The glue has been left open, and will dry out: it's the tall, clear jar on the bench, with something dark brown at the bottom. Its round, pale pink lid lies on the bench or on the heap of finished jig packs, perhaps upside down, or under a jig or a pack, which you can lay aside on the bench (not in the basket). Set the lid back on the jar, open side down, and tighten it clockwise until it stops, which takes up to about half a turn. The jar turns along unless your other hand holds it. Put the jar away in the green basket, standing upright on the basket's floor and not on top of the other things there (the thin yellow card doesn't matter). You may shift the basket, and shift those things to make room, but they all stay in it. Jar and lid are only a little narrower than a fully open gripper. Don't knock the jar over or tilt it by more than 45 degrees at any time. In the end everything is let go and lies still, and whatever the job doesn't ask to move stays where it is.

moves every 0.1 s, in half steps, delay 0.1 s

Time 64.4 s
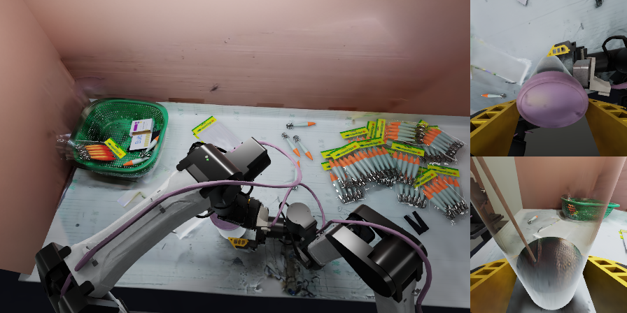C560 R497686305402513517516492598083 L495653303505599510593499463086

L504500496502566504490
L504498496500564502490
L504502496500564502490
L504504498500558502490
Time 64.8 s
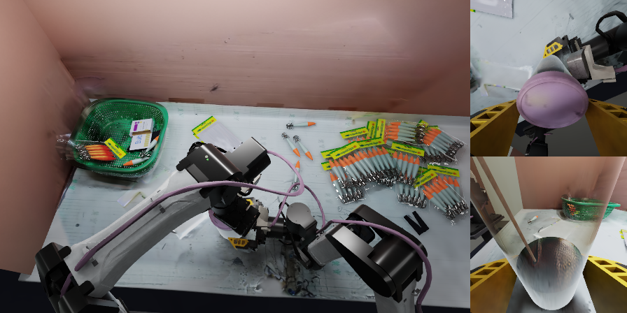C560 R497686305402513517516492598083 L494653303505599510579502439086

L504504498500552502490
L504506498500548500490
L504506498500546500490
L504510498500546500490
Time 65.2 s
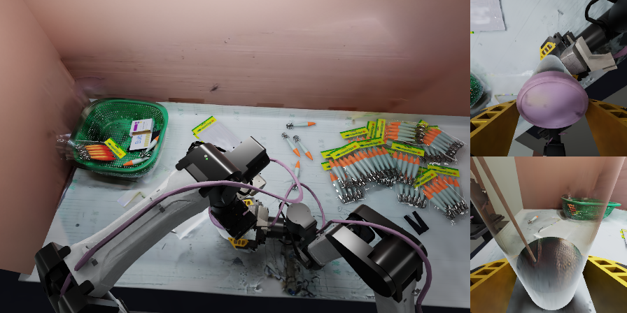C560 R497686305402513517516493598083 L494653303506599510565504424086

L504508498500548502490
L504508498500548502490
L500500500500500500490
L500500500500500500490
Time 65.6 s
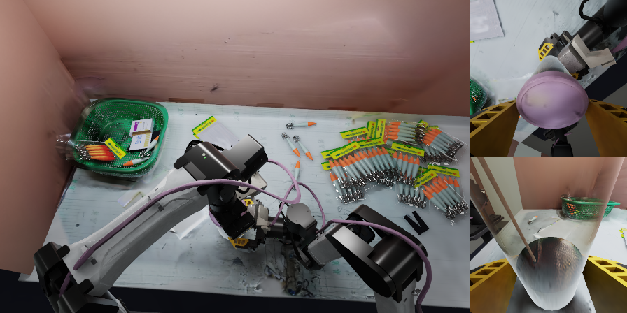C560 R497686305402513518517494598083 L494653304507599509560503420087

R500500496
hold
L500500498500502500514
R498500496 L500500498500502500510
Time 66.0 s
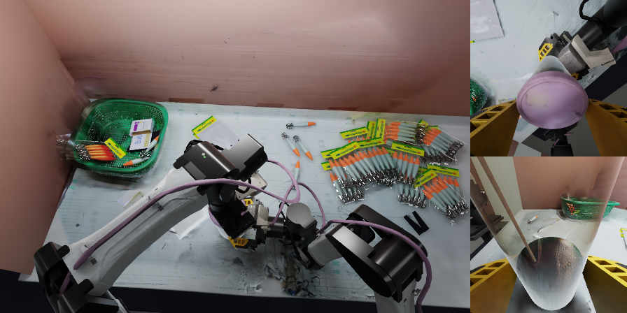C560 R497686305402513518517494598083 L494653304507599509560503420087

L500500498500502500508
hold
R500500504
R500500504
